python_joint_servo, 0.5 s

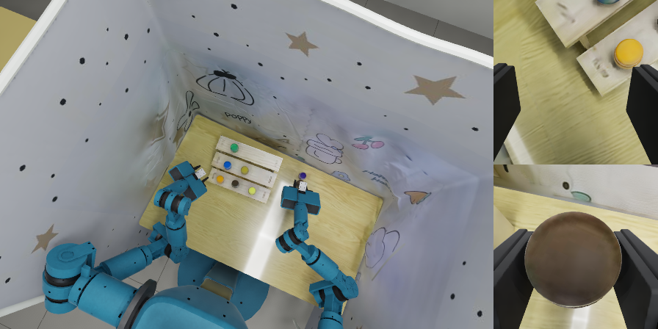R joints 139 -88 26 95 12 -91 -124, 567 -146 200, 64 13 -76, 19 -98 0, 34. L joints 54 114 89 111 -159 115 41, 444 241 228, 49 -9 -87, -52 -83 -21, 49. Camera 326 -16 1416, 19 8 -98, 40 -92 0
right.servo_j([2.427, -1.536, 0.459, 1.659, 0.217, -1.583, -2.158])
right.gripper.move(0.034)
left.servo_j([0.944, 1.991, 1.554, 1.931, -2.772, 2.015, 0.722])
left.gripper.move(0.049)

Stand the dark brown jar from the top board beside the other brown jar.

right.servo_j([2.166, -1.474, 0.391, 1.560, -0.009, -1.324, -2.095])
right.gripper.move(0.023)
left.servo_j([0.940, 1.989, 1.552, 1.931, -2.773, 2.014, 0.722])
left.gripper.move(0.050)
